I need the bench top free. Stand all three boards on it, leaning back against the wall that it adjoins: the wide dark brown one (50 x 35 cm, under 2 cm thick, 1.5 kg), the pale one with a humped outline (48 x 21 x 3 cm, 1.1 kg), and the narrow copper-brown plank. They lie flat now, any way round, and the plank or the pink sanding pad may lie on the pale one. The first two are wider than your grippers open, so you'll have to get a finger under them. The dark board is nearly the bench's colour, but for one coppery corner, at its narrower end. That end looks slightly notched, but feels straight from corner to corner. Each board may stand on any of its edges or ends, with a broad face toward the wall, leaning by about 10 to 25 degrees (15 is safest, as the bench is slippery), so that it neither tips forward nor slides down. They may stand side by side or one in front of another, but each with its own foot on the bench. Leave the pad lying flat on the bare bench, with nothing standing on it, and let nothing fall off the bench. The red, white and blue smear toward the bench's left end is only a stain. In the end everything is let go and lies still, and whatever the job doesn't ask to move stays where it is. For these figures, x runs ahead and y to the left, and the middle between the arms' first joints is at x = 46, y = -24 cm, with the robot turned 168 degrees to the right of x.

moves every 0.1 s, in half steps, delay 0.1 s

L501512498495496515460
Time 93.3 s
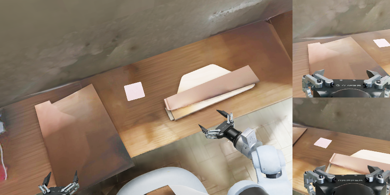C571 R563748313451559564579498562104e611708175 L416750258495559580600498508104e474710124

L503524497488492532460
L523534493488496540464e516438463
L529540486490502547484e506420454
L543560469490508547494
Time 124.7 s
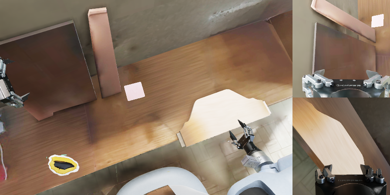C571 R605781308481554582536426557071e645656267 L402670324501579561529558424103e382643197

R527532454538480480500
R519540464543478476500
R517546474549478471500
R509552490548480467500
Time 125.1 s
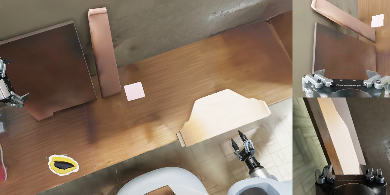C571 R607788299472531591515408536071e651676242 L402670324501579561529558424103e382643197

R503558505547482464500e457624401
R494536540527490479500e466580441
R499520563509502492500
R488500567
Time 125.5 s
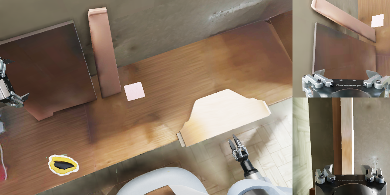C571 R606798301467515593495401514071e645696225 L402670324501579561529558424103e382643197

R480502550
R483502543
R483502541e494512494
R490500526e495508488
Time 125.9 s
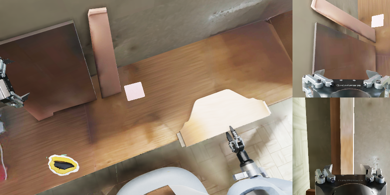C571 R603799311467514593495401513071e644699227 L402670324501579561529558424103e382643197

R501496511
hold
hold
hold
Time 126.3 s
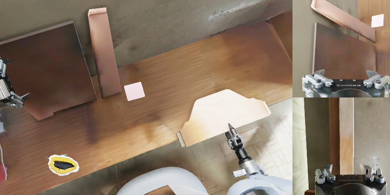C571 R603799313467513593495401512071e643700226 L402670324501579561529558424103e382643197

hold
R498498499500498500460
R500496500500498500460
R500496500500500500460
R500494500500500500460
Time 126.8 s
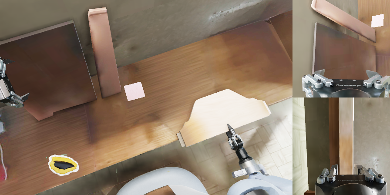C571 R603798313466513593495401512038e644699226 L402670324501579561529558424103e382643197

R498486499500500500466
R497478501500500500466e509480490
R488462524500500500466e513472498
R482446545
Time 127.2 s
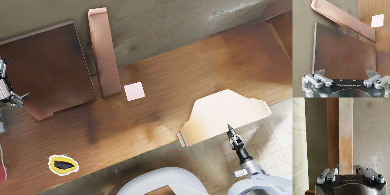C571 R603796313466515593495401514034e645697226 L402670324501579561529558424103e382643197

R471450575
R464464589506498502469
R462472597506500502470
R463472598506500502470
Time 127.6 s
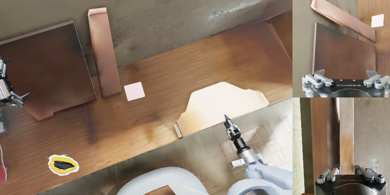C571 R597791326466516593494401515031e646694231 L402670324501579561529558424103e382643197

R463470598506500502470
R464468602506500502490
R464466602506500502490
R464464602508500502490
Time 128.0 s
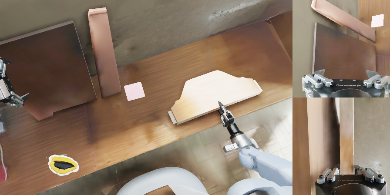C571 R591790343466518592494402516030e644698236 L402670324501579561529558424103e382643197

R462462601506498502490e481532521
R460458603e482530526
R465454606502500501490
R465450606500500500490
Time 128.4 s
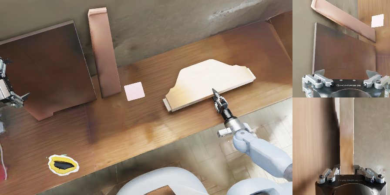C571 R584789361466520592492402519030e642702241 L402670324501579561529558424103e382643197

R467430586487500496490
R473414567476500490490
R473412554470498489490
R469420547470498489490
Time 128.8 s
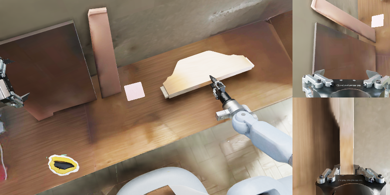C571 R581781375469539587486408536030e644694251 L402670324501579561529558424103e382643197

R471432541472498489490
R474442538474498490490
R476452537475498492490
R479458535475498492490
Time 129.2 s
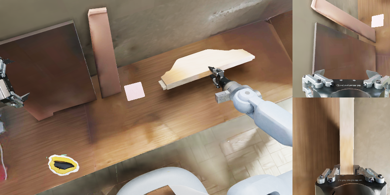C571 R578771381473561574478421557030e645684259 L402670324501579561529558424103e382643197

R479466533475498492490
R479470533475498492490
R482474532475500492490
R482478532475500492490
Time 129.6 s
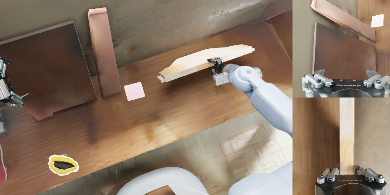C571 R576765387478576561473435571030e641688267 L402670324501579561529558424103e382643197

R486488519487498496490
R492496506
R494502500
R494502500
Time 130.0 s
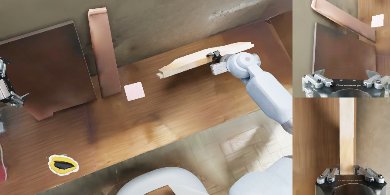C571 R574763391480582554471442576030e636692273 L402670324501579561529558424103e382643197

R494500498
R494500498
R494502498e496510499
R496502499
R496500499
R496500499
R496500499
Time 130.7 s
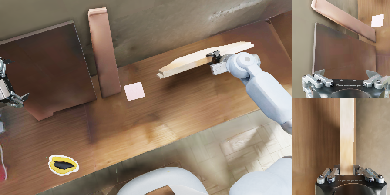C571 R574763391480582554471442576030e635693273 L402670324501579561529558424103e382643197

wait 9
R495492511496500499528
R491482522494500498528
R491476537491502495524
R500468548490504493508
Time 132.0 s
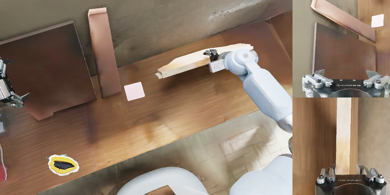C571 R571763391480585549469447579053e632695277 L402670324501579561529558424103e382643197

R494464561487504494500
R493466565485504493500
R490474572493504496500
R493486571
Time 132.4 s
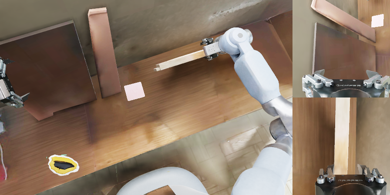C571 R567758401484591539466458584058e619697291 L402670324501579561529558424103e382643197

R495500563
R496508560
R499508552
R502508547
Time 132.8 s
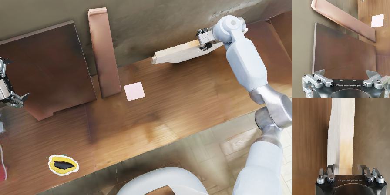C571 R563758412484591539466457584058e608696300 L402670324501579561529558424103e382643197

R506502542
R505498537
R506496535
R506496533
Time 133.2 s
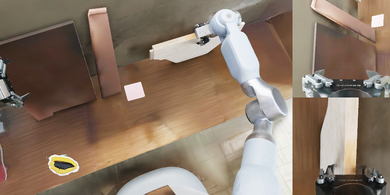C571 R560759420484591539467458584058e600694305 L402670324501579561529558424103e382643197

R508498530
R509500526
R511500518
R513500512
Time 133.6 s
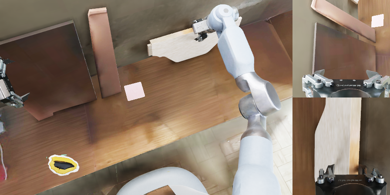C571 R558758425484590540467457584058e594692309 L402670324501579561529558424103e382643197

R517492507
R516484503
R516476501
R516470501
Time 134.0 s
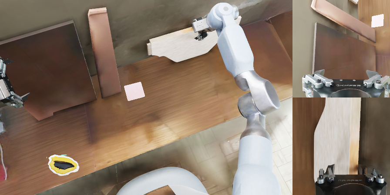C571 R558757425484591539466458584058e593691309 L402670324501579561529558424103e382643197

R519462493
R521454486
R526452470
R528454458
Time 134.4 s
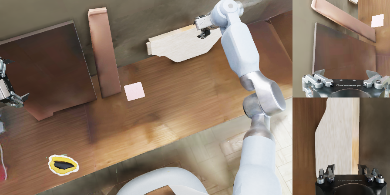C571 R560749422485591539467458584058e598690308 L402670324501579561529558424103e382643197

R520472475e545490483
R510488495e521488494
R511500504
R513496504
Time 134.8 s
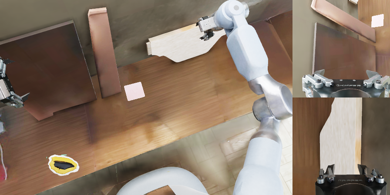C571 R561745417484591539466458584058e604689305 L402670324501579561529558424103e382643197

R513498504
R513498504
R510498503
R508498502
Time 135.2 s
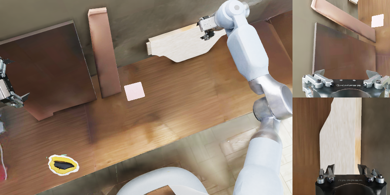C571 R562745418485591540467458584058e605689305 L402670324501579561529558424103e382643197

R504500501
hold
hold
R514496467500500500540
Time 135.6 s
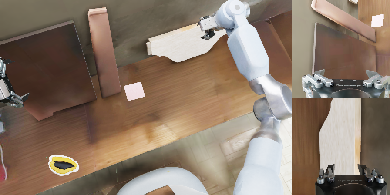C571 R563744418485591540468458585058e606689304 L402670324501579561529558424103e382643197

R527492433500500500540
R538488399500498500534
R531486380500496500516
R531488388501496498506
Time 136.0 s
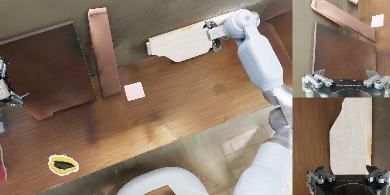C571 R570742403485591540469458585099e619689295 L402670324501579561529558424103e382643197

R522490402e581458427
R509494444e547468458
R500500479
R492506493
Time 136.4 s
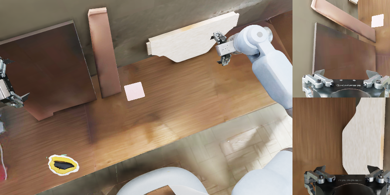C571 R575740388486590540468457584103e633683283 L402670324501579561529558424103e382643197

R495504496
R497504497
R497504497
R497504497
hold
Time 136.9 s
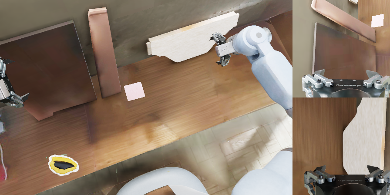C571 R575740388486591540467458584103e633684283 L402670324501579561529558424103e382643197

hold
hold
hold
hold
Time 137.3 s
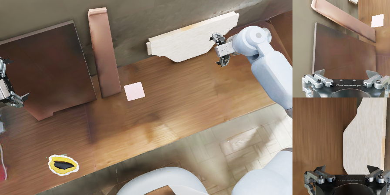C571 R575741388485591540467458584103e633684283 L402670324501579561529558424103e382643197

hold
hold
hold
hold
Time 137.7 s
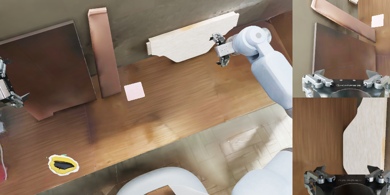C571 R575741388485591540467458584103e633684283 L402670324501579561529558424103e382643197

hold
hold
hold
hold
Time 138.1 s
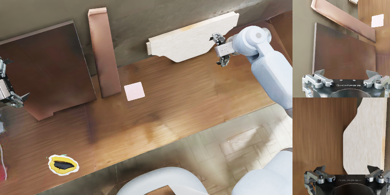C571 R575741388485591540467458584103e633684283 L402670324501579561529558424103e382643197

done
